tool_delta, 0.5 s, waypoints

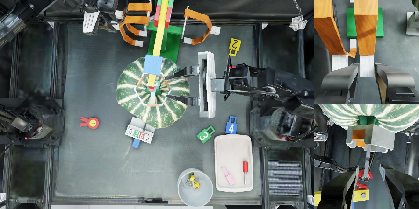R 34 518 90, -84 54 5, 3 14 -99, 35. L -151 701 340, 53 84 -11, -20 -1 -98, 21. Camera 853, 0 100 9, 100 0 0

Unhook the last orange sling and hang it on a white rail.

R483495485503494491501 L500501502500500500513
